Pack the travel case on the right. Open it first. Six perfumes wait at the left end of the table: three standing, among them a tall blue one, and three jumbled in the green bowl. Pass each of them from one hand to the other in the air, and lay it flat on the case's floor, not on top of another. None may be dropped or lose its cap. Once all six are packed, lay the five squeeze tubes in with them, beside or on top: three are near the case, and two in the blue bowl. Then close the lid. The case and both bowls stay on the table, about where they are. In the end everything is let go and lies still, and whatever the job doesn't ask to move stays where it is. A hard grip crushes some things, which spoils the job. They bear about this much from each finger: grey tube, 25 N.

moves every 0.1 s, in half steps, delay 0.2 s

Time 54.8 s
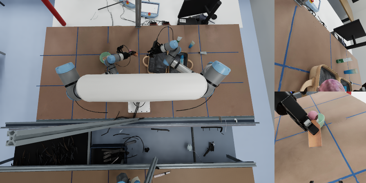C579 R524847425427568506523516596043 L495848427572552545557418503034

R487494500 L519498494
R493496501 L511500497
R496498500 L506500497
L504502497
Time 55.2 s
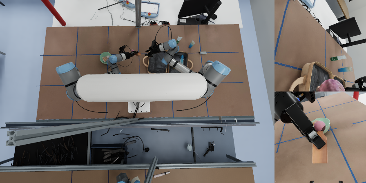C579 R521846425425566504519515597043 L498847427574550544555417502034

hold
hold
hold
hold
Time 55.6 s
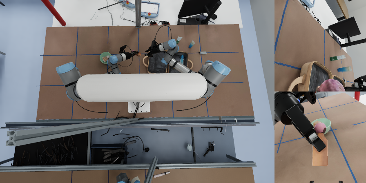C579 R520846425425566504518515597043 L499847426574550544555416502034

hold
R480494499500502500507
R461490497500502500507
R430486495500502500507
R405486490499500502507
R402502493
R405518495
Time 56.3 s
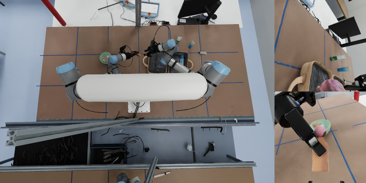C579 R516845425425566505519515597049 L499847426574550544555416502034

R420532498
R431538497
R444538499
R451536499
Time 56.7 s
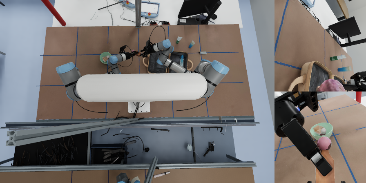C579 R504846425425566504519515597050 L499847426574550544555416503034

R464526499
R476518498
R486512497
R493506496
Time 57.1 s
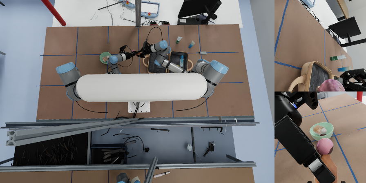C579 R499850425425566504519515597050 L499847426574550544555416503034

R496504498
hold
hold
hold
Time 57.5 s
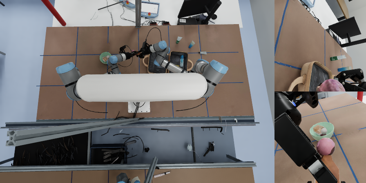C579 R498851424425566504519515597050 L499847426574550544555416503034

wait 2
R503498499500500500460
R503498499500500500460
R502498501500500500460
hold
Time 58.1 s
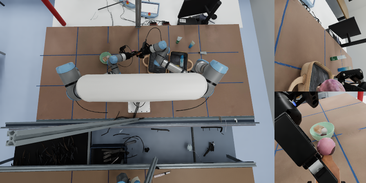C579 R498851424425565504518515597050 L499847426574550544555416502034

R502500501500500500460
R499500497500500500464
R499500497500500500464
R499500497500500500464
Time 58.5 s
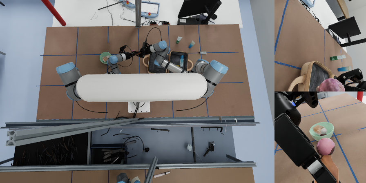C579 R498851425425566504519515597035 L499847426574550544555416502034

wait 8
L499500502500500500518
L499500502500500500518
L499500502500500500518
L497500501500500500518
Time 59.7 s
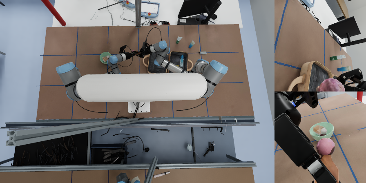C579 R499851425425566504519515597035 L499847426575550544555416502034

R520514509 L486492492500500500518
R542526520 L474484484
R592532524504500493490 L446480474496502507500
R638532526506500485490 L421480465493502517500
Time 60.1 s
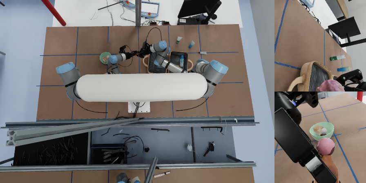C579 R499851424425566504519515597035 L499846426575550544555416502052

R677530521510498478490 L396494465488504532500
R700526516510498473490 L377510466485506546500
R714524514511498470490 L367522470481508558500
R722524512511498470490 L359530471477508565500
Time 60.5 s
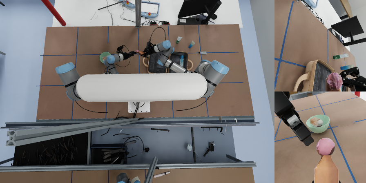C579 R516855427429570506519512598035 L489844422571557542562421504052

R725522511511498470490 L354534472475510568500
R726522509511496470490 L352536471475510568500
R726522509511496467490 L350536470474510570500
R728522510511496467490 L349536469474508570500
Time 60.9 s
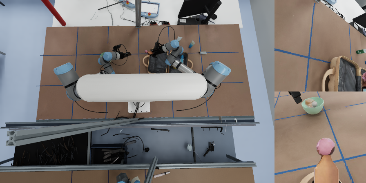C579 R543858429438578508519504598035 L472848419553578533581441508052

R728522510511498467490 L349536469474508570500
R728522510512498468490 L349536469474508570500
R728522510511498470490 L348536471474510570500
R728522510511498470490 L350534470474510570500
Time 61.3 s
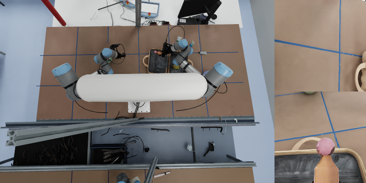C579 R570861430449585511518497598035 L454853416529593523594468509052

R729522508511496470490 L352532471475510568500
R729522508512496468490 L352532471475510568500
R723522507510496469490 L360528473477508565500
R720522508511498470490 L368526475477508560500
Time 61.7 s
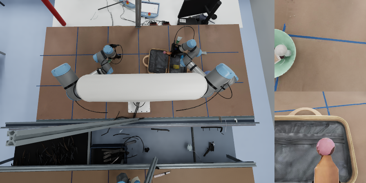C579 R597864431460591515515490598035 L437858413501599512600498507052

R689518507510498473490 L391520478482506551500
R657514507508498477490 L410518482485506542500
R608510505506500485490 L440514486489504530500
R568506504503500490490 L464510490492504519500
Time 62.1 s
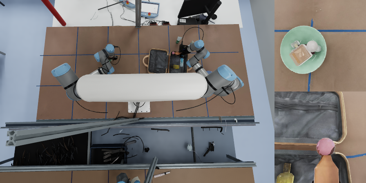C579 R622867432471594519513484598035 L422860411478597504597522503052

R538502502 L481506492494502511500
R520502501 L491504495
R511502501 L497504496
R505502503 L499504497
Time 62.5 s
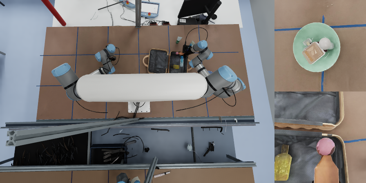C579 R629867432475595520512483598035 L417861410471596502596529501052

R504500502 L501504498
hold
hold
hold
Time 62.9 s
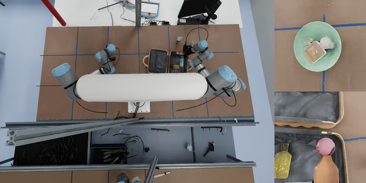C579 R630867432475595520512483598035 L417862410470595501595530501052

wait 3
L491500504500510496500
L479504509498520492500
L459508517493540487500
L444510525490556481500
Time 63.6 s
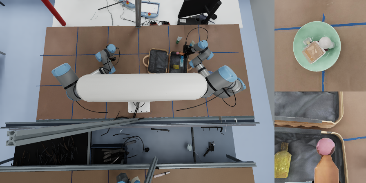C579 R630867433475595520512483598035 L417862409470595501596530500052

L431514531485570476500
L423516534485578474500
L418518536483584473500
L413518535484586471500
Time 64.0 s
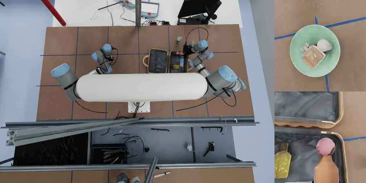C579 R630867433475595520512483598035 L411864412479598503595521475052

L413518535484584471500
L416518535484582471500
L428516529485570476500
L439512524488560480500
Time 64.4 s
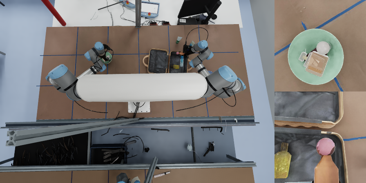C579 R630867433475595520512483598035 L401866416492600500581507442052

L458508516493540487500
L472504510496526491500
L483502507498514495500
L489500503499506497500
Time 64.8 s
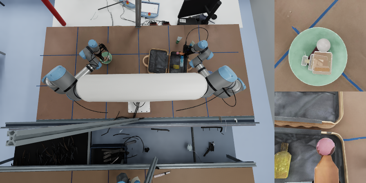C579 R630867433475595520512483598035 L394868419499600497566498425052

L494498503
L495498502
L497498501
hold
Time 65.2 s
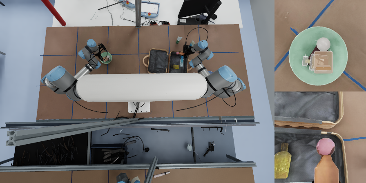C579 R630867433475595520512483598035 L393868419500600497564497423052

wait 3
R494528506 L505506503498500504500
R489554512 L511510508496500507500
R479598523 L521520516493500512500
R470634531 L532528521489502517500
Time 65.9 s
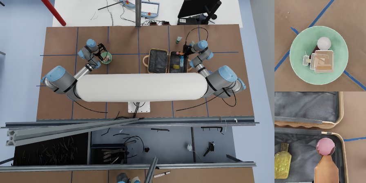C579 R630869433475595520512483598035 L393868420500600496564498423052

R471646530500502500490 L537540524486502522500
R474648523 L542546527485502524500
R483632516 L536552521487502520500
R491616509 L528554515489502517500
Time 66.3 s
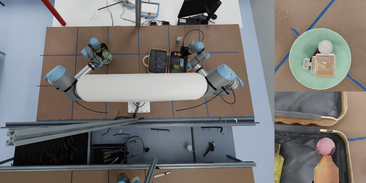C579 R626884436475595520512483598035 L396871422492599492564499423052

R495594504 L519550508492502511500
R499574502 L510544503494502506500
R499550502 L507532499
R500532500 L504522497
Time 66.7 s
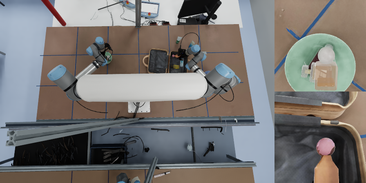C579 R625897437475595520513483598035 L399877424486598488564500423052

R500518500 L505514498
R500510500 L504508500
R500504500 L504504500
L504504500
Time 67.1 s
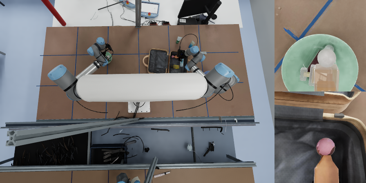C579 R625901437475595520513483598035 L399880424485598487564499423052

L503502499
hold
hold
hold
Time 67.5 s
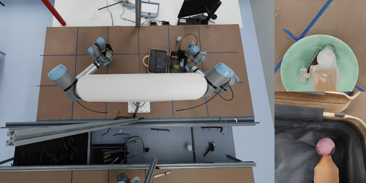C579 R625901437475595520513483598035 L400880424485598487563499423052

hold
L496514498
L496530495
L494542494
L490550493
L492540494
L493528496
L495516497
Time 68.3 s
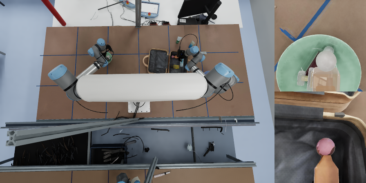C579 R625901437475595520513483598035 L399885424485598487563499423052

L496508498
L496504498
hold
L498502499
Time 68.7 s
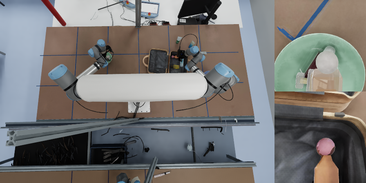C579 R625901437475595520513483598035 L399887423485598487563499423052

L498504499
L498506499
L498506499
L498506499
L500506500
L500506500
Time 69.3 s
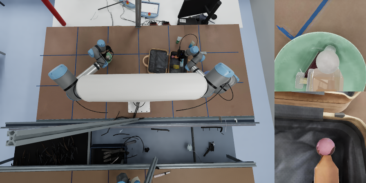C579 R625901437475595520513483598035 L398888423485598487564499423052

L500506500
L500504500
hold
hold
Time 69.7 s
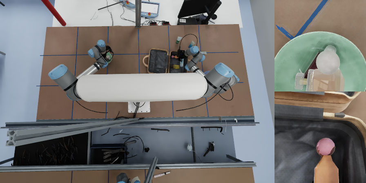C579 R625901437475595520513483598035 L398888423485598487564499423052

hold
hold
R500500500500500500514 L500500500500500500460
R500500500500500500508 L500500500500500500460
R500500500500500500508 L500500500500500500460
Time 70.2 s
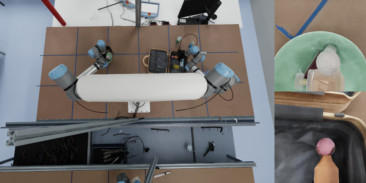C579 R625901437475595520513483598035 L398889423485598487564499423052

R500500500500500500508
R500500500500500500508 L500500500500500500460
L500500500500500500460
L500500500500500500460
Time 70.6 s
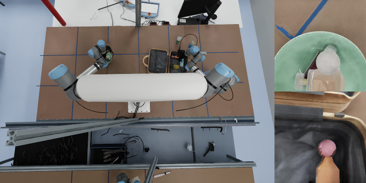C579 R625901437475595520513483598043 L398889423485598487564499423047

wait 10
R499480497 L500472500
R499460493 L500446500
R497420489 L531418501501498489490
R493386487499502502500 L560396502501496478490
R453374486488504518500 L613396506502494458490
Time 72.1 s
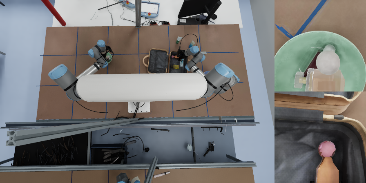C579 R625898437475595520513482598043 L399885423485598487564499423047

R415374484476508532500 L656400506502494440490
R380382484467510546500 L687408506504492429490
R355388484460510554500 L706410505503492422490
R341392483457510559500 L711412504502492420490
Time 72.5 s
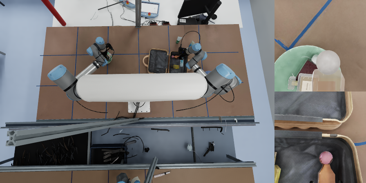C579 R620885435470594517515487598043 L410875423500599487564490424047

R338396484456512561500 L711414504501492417490
R346402484457510559500 L703416502502492420490
R355408484459510555500 L697420500501492421490
R366416483462508550500 L692422498500494423490
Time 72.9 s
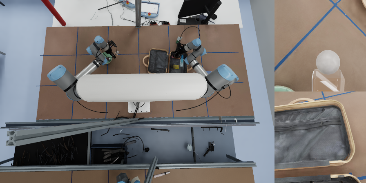C579 R599871433446584502521511597043 L438864425537592490560468427047

R377422484464508547500 L691424495499494425490
R381426484465508545500 L697422496500494423490
R384428484466508543500 L701420496501492421490
R377424484464508547500 L708418497500492419490
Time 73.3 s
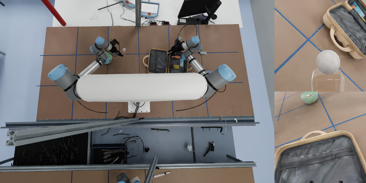C579 R583860432429570493520530593043 L462855425564576492549451428047

R369420482462508550500 L712414497501492417490
R356414485459508555500 L714412498500492414490
R347406482457510559500 L716412499500492414490
R346404484457510559500 L711412499500492414490
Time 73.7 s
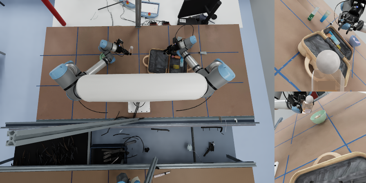C579 R568851431416553487516547587043 L487846425586551496533438429047

R348404483457510559500 L707414499501492417490
R370418485462508550500 L675424498500494428490
R391432487469506542500 L649436497501494439490
R426454490478504529500 L601454497499496459490
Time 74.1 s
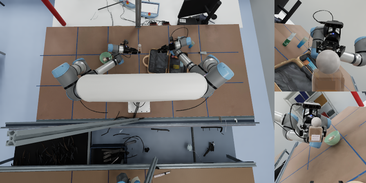C579 R550840429406529485507563577043 L512836426598519500513431429047

R454472493486502518500 L563470497500498475490
R475486496493500510500 L533482497500498487490
R486494497495500504500 L516490500499500493490
R492498498 L509494500
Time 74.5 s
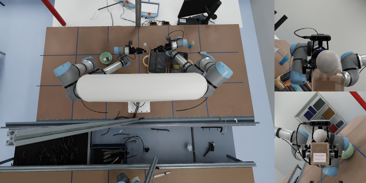C579 R542835428403516484500570571043 L523832425600502501502429429047

R494500499 L504494500
R496500498 L503496499
hold
hold
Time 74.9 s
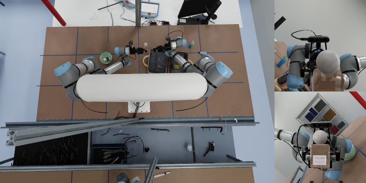C579 R541835428402515484500571571043 L524831425600501501501429429047

hold
hold
R486484509500500500518
R473468517500500500518
R449446527500500500518
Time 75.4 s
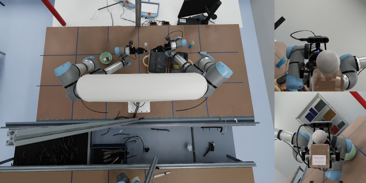C579 R540835428402515484500571570043 L524831425600500501501429429047

R431428536500500500518
R421438530502500501509
R413452519
R417472510
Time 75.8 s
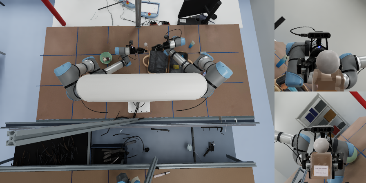C579 R534829431403515484499571570061 L524831425600500501501429430047

R420488501
R430498495
R438504492
R457504495
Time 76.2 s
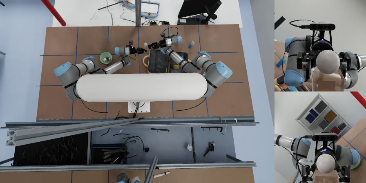C579 R524825432402515484499571571062 L524831425600501501501429429047

R472504497
R485502499
R493502501
R496500500
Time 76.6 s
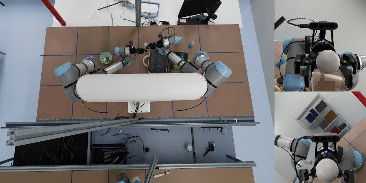C579 R519826431402515484499571571062 L524831425600501501501429429047

hold
hold
hold
R502500501500500500460
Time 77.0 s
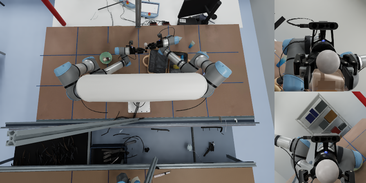C579 R518826431402515484499571571062 L524831425600501501501429429047

R502500501500500500460
R502500501500500500460
hold
R502500501500500500460
